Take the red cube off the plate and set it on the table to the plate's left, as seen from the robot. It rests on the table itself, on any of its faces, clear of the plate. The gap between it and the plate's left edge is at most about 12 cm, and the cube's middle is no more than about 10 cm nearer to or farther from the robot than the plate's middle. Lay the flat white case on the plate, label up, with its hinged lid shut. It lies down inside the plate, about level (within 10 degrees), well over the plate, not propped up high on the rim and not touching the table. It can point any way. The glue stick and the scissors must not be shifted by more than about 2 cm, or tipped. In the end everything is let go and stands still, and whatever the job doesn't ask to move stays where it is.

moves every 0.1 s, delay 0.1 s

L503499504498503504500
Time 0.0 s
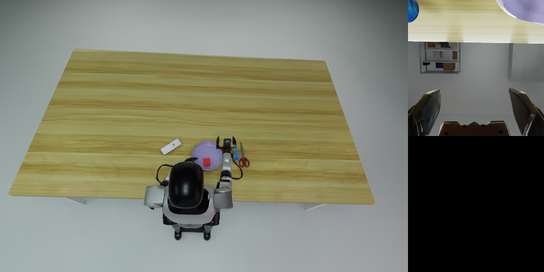C562 R541778399502522597400503502080e533751315 L504794360584534542455503589080e452755306

L506498508497506507500
L511498513495512514486
L513499514494516518486
L513503511493516521488
L512507507493515520494
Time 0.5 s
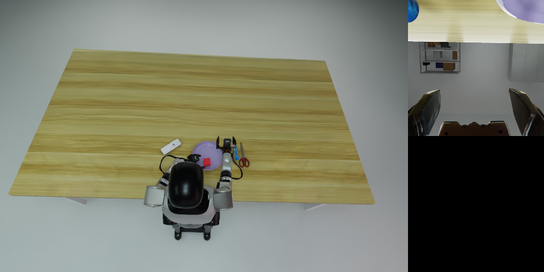C562 R541778399502522597400503502080e533751315 L508793366581553526470500595065e454752315

L511510503494513517500
L510511503496511514500
L508511501497507510500
L508509501498505507500
L505504502500503503500
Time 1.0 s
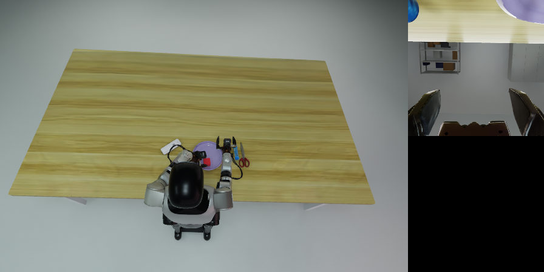C562 R541778399502522597400503502080e533751315 L512797367571569511484501599062e460747325

L503500503
L502498503501500500460
L503496504502500500460
L503495503502500500460
L503495503502500500465
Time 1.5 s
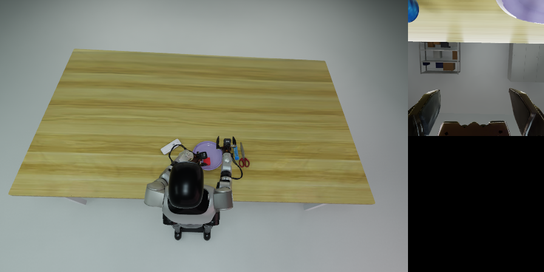C562 R541778399502522597400503502080e533751315 L512798367570571510485501599036e462745326

L503495503501501499465
L501498502500500500465
L501496501
L501492500
L501484500
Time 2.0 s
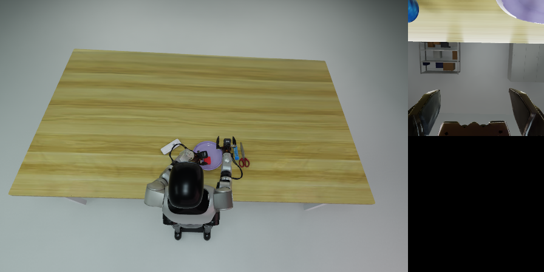C562 R541778399502522597400503502080e533751315 L513796368571570511485500599036e461745327

L499480500
L499481500
L499484499
L499491499
L498496499
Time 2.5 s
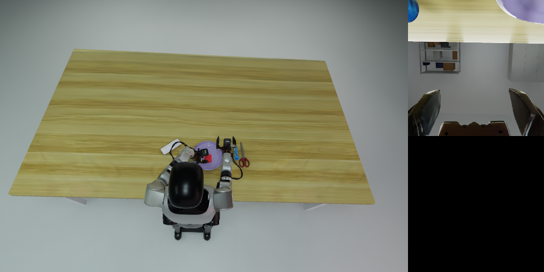C562 R541778399502522597400503502080e533751315 L513789368571570511485500599036e460746326

L498500499
L498501499
L498502499
L498502499
hold
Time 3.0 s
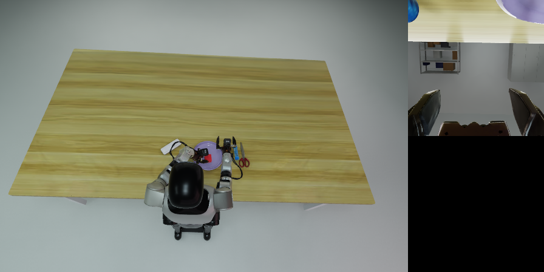C562 R541778399502522597400503502080e533751315 L513789368571570511485500599036e459746325

hold
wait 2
L487497502500495500490
L473495504500490500490
L456492508501478499490
L448491510501470499490
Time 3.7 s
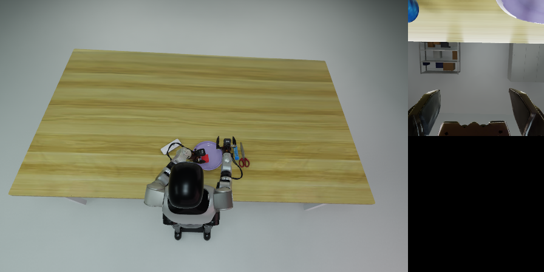C562 R541778399502522597400503502080e533751315 L505789367569570517474502597036e455749321

L445492512502465499490
L445494514502464500490
L449502513502467500490
L452510511501470501490
L463518508501476501490
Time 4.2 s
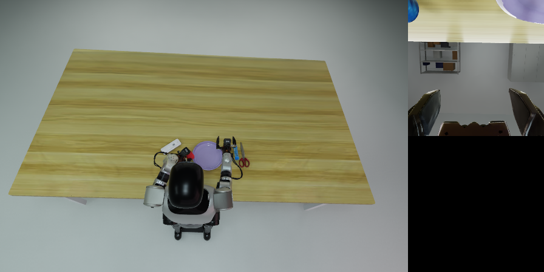C562 R541778399502522597400503502080e533751315 L483790372552570549431501573036e450753310

L473523506501481500490
L483524503500489500490
L491522501500495500490
L498513499
L500507499
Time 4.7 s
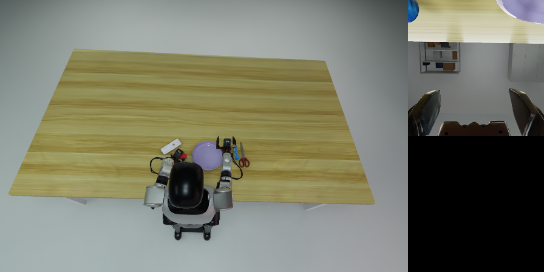C562 R541778399502522597400503502080e533751315 L475798374542570558420498560036e451755306

L502503498499499499537
L502503498499499499537
L502502498499500499531
L501503498499500500511
L501503498
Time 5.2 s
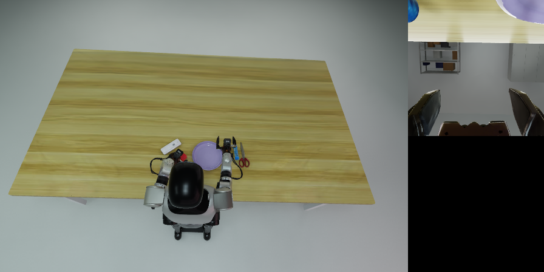C562 R541778399502522597400503502080e533751315 L476798374542570558420499560071e451755306

L501502498
hold
hold
hold
hold
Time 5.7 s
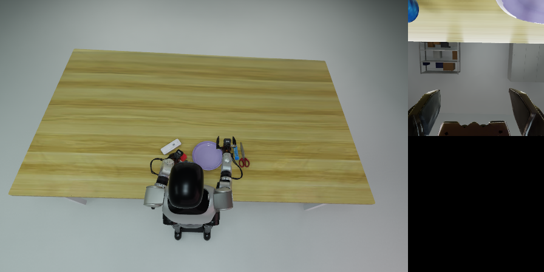C562 R541778399502522597400503502080e533751315 L476798373542570557420499560071e451754306

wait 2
L499488502500500500509
L497477502499499500509
L481470510498498501505
L464469519497497503500
L447486526496495503500
L445503526495495502500
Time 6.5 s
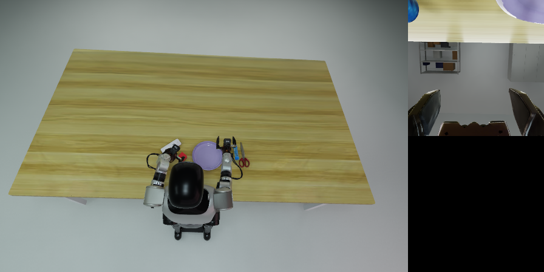C562 R541778399502522597400503502080e533751315 L467788379539572557418498558079e447752312

L449517523495495501500
L457519520496496500500
L470519513498497499500
L477516509
L486509506
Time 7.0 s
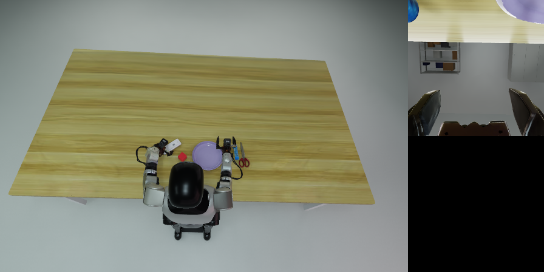C562 R541778399502522597400503502080e533751315 L452796387536576554416501555079e442746321

L491502505
L494497504
L495495504
L495495504
L495495504
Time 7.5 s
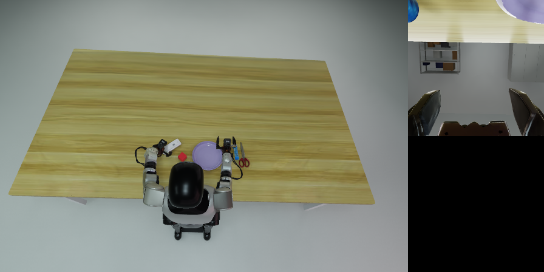C562 R541778399502522597400503502080e533751315 L450798387536576554416501554079e442745322

L497496504
L498497503
L499499501
hold
hold
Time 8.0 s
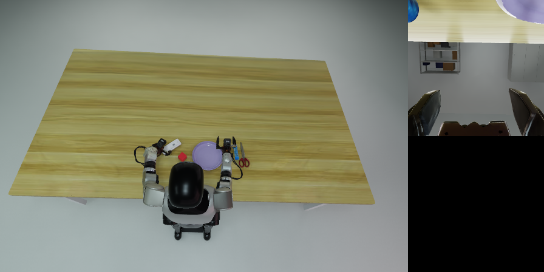C562 R541778399502522597400503502080e533751315 L449797388536576555416501554079e442745323

L499503500
L499506500
L499506500
L500507500
L501508500
L501507500
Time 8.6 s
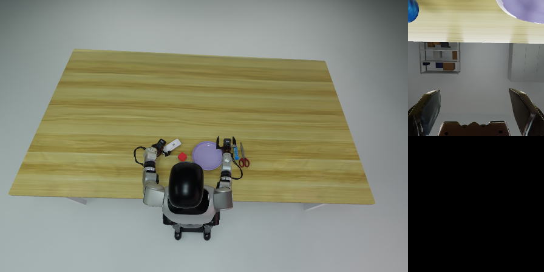C562 R541778399502522597400503502080e533751315 L448799388535576555416500554079e442744324

L503507500
L504508500
L504507500
L503508499
L503509499
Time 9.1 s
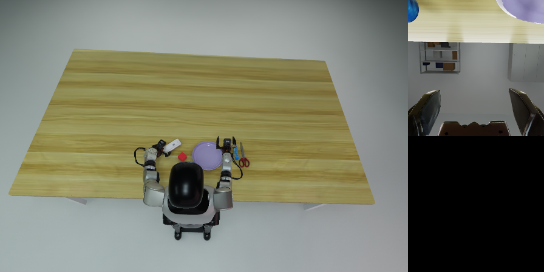C562 R541778399502522597400503502080e533751315 L448802388535576555415500553079e443743327

L503508499
L503509498
L503510498
L503509496
L503507495
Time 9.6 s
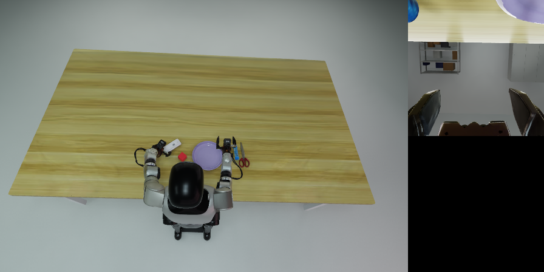C562 R541778399502522597400503502080e533751315 L448803390535574557415499553079e444740330

L503507494
L500500500500500500500
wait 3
L501500499
L501499499498500501500
L503498498
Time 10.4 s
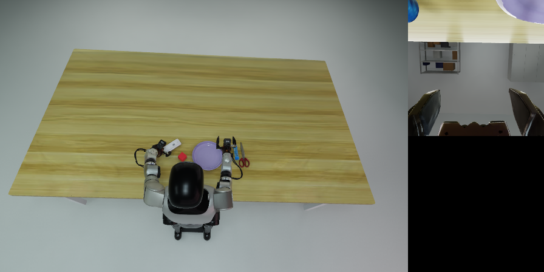C562 R541778399502522597400503502080e533751315 L448803390535574557415499552079e444740330

L505498497498501501500
L510498497
L513499497498500499500
L513498495
L510498492
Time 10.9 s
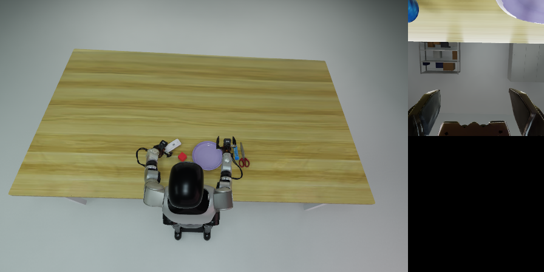C562 R541778399502522597400503502080e533751315 L451803388534576555415499553079e444744325

L510498491501500499496
L510498490
L509498490500501499495
L509498491
L507498493
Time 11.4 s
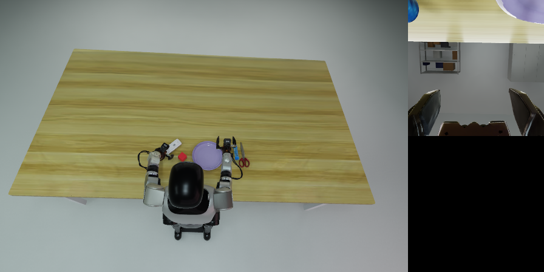C562 R541778399502522597400503502080e533751315 L453803383534577555415500553074e444748319

L506499495
L504499498
L503499499
L503500499
L502500499
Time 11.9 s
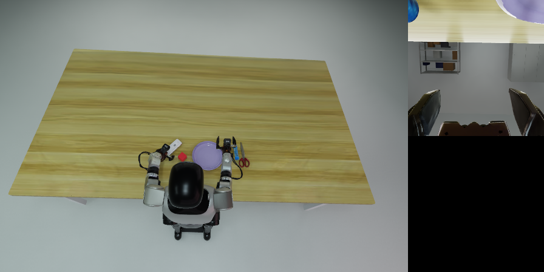C562 R541778399502522597400503502080e533751315 L454803382534576555415500553073e444749317

L502500499
hold
hold
hold
hold
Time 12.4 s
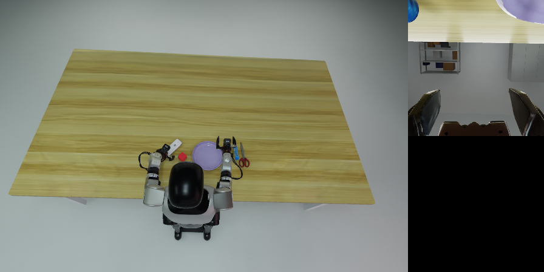C562 R541778399502522597400503502080e533751315 L455803382535576555415500553073e444750316

L502500498500499500494
L503500496500499500494
L503500495500500500491
L503499495501500500493
L503499496
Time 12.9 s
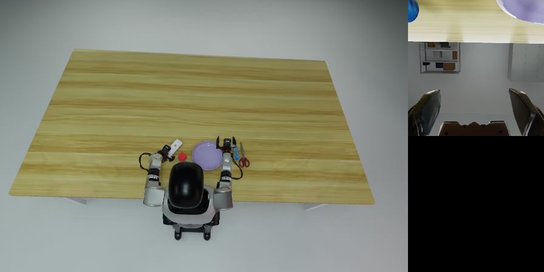C562 R541778399502522597400503502080e533751315 L456803380535576555415501553063e444750315

L502499498500501501500
L499499504500503501500
L498501507500504501500
L500501512500504501500
L502501514499503501500
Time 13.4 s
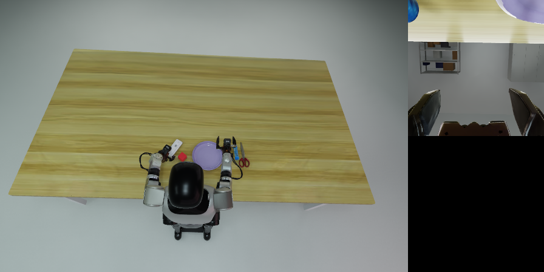C562 R541778399502522597400503502080e533751315 L457802382537575554417500556062e445749317

L503502512
L504502511
L504502507
L502501505
L500501502
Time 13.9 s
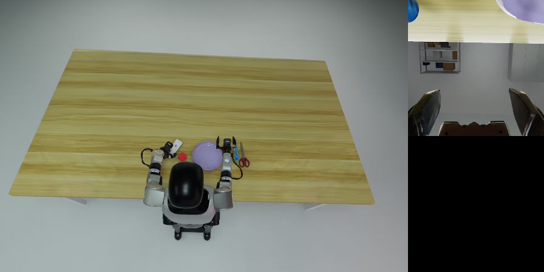C562 R541778399502522597400503502080e533751315 L459803385538576552418501557062e446747322

L500499503
L500499502
hold
hold
hold
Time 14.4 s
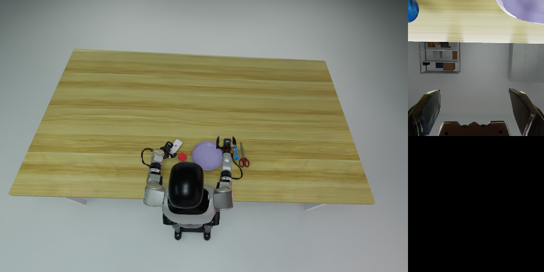C562 R541778399502522597400503502080e533751315 L459803386538576553418501557062e446747323

hold
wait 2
L499500500500500500493
L499501501501499500493
L499501501501499499460
L499500501501499499460
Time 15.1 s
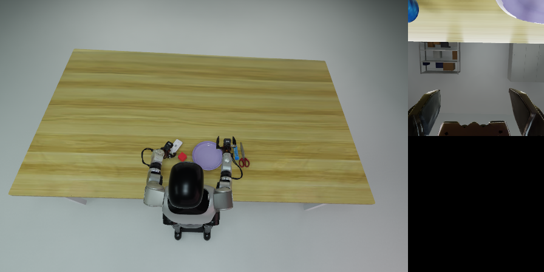C562 R541778399502522597400503502080e533751315 L459803386537576553418500557047e446747323

L499499500500500499460
L499500500500500500460
L499500500500500500460
L499496500
L499493500
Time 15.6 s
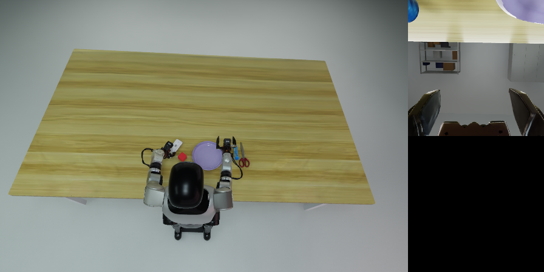C562 R541778399502522597400503502080e533751315 L459803386537576553418500557047e446747323

L499484501
L499478500
L500477500
L500480500
L500489500
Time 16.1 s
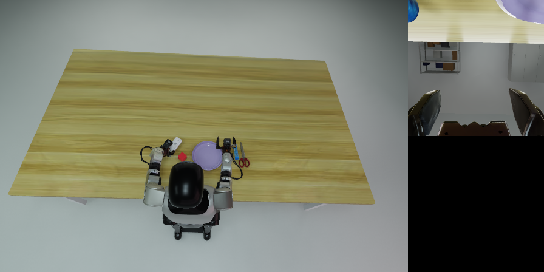C562 R541778399502522597400503502080e533751315 L459795387537576554418501557047e445747321

L499495499
hold
hold
hold
hold
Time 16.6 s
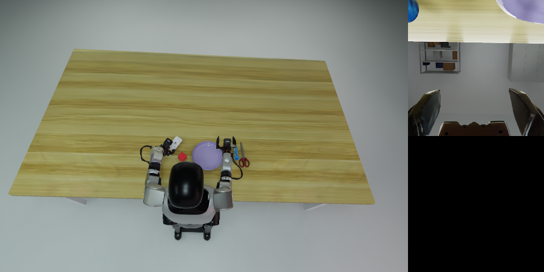C562 R541778399502522597400503502080e533751315 L459794387537576554418500557047e444747321

hold
hold
hold
L507490498500502500490
L514481497500503500490
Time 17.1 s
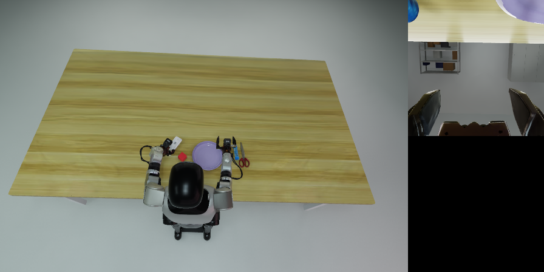C562 R541778399502522597400503502080e533751315 L459793386538576553418500557047e445748321

L536478493500509500490
L555480490500513500490
L570489486499518500490
L573496485500520500490
L571505486500520500490
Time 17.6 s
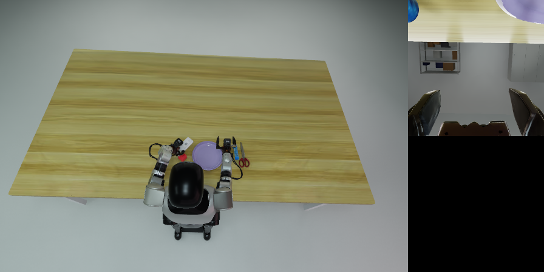C562 R541778399502522597400503502080e533751315 L481787381548576544431501573047e450748321

L569511487501520500490
L558519489501516501490
L551524490501514501490
L534527493500509501490
L524529495500507501490
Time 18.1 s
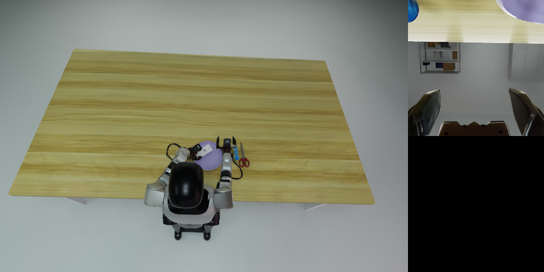C562 R541778399502522597400503502080e533751315 L504794376556576532450500586047e460748324

L515524497500504500490
L512519497500503499490
L507510499
L505505498
L502503497
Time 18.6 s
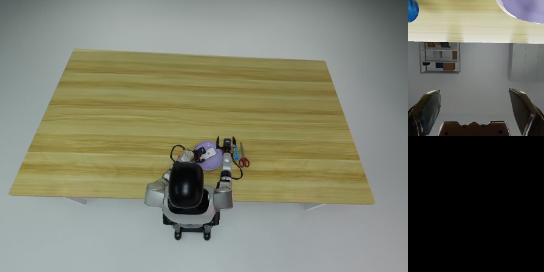C562 R541778399502522597400503502080e533751315 L507801376557576531454498589047e465745326

L502503497
L502503497
L502503496
L501502497
L501502497
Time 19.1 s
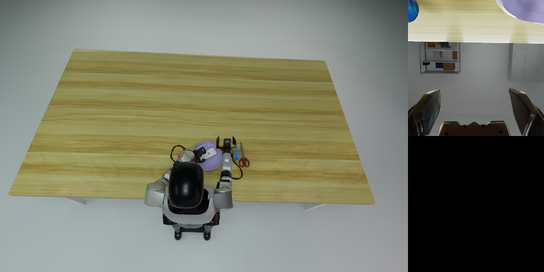C562 R541778399502522597400503502080e533751315 L508801376557576532453499588047e465745326

L501502498
L500501498
L500501498
hold
hold
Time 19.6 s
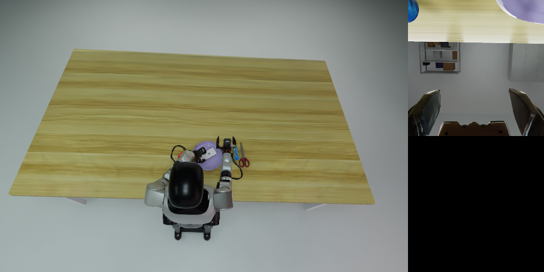C562 R541778399502522597400503502080e533751315 L508801376557576531453499588047e465745326

hold
L499501500500500500534
L500501500500500500534
L500500500501500499528
L500500501501500500509
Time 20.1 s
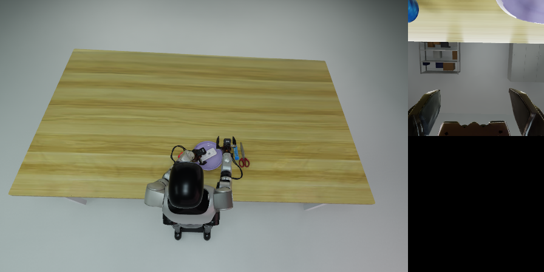C562 R541778399502522597400503502080e533751315 L508802375557576530453500588078e465745326

hold
hold
hold
L496489495502499497500
L493478488503499495500
L491463476508501488500
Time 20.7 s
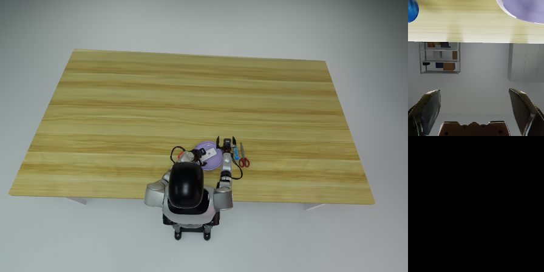C562 R541778399502522597400503502080e533751315 L505802372558576531451502587079e462748321

L490453470512502484500
L493455473512502485500
L495460481510502490500
L501473493507502494500
L501485498504501497500
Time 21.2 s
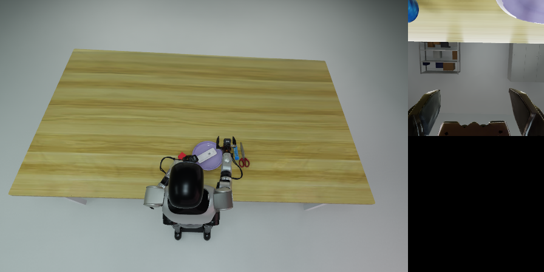C562 R541778399502522597400503502080e533751315 L500789360568563537452500588079e452755306

L502493501
L502495500
L502495500
L502495500
L501497500
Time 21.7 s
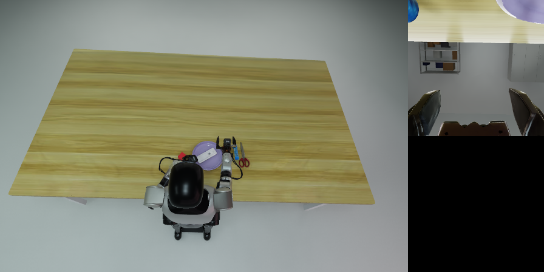C562 R541778399502522597400503502080e533751315 L501788361569562537453500588079e451755305

hold
hold
hold
hold
hold
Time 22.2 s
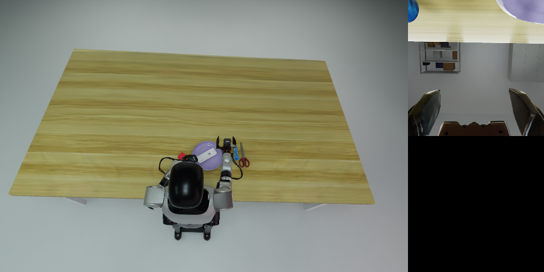C562 R541778399502522597400503502080e533751315 L501787360570561537453500588079e451755304

hold
hold
hold
hold
hold
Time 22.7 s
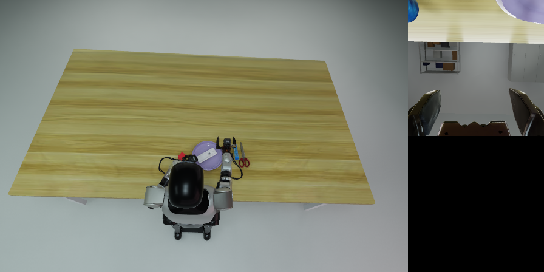C562 R541778399502522597400503502080e533751315 L501787361570561537453500588079e451755304

hold
hold
hold
hold
hold
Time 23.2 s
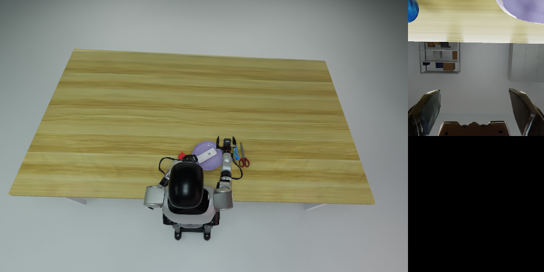C562 R541778399502522597400503502080e533751315 L501787361570561537453500588079e451755304

done
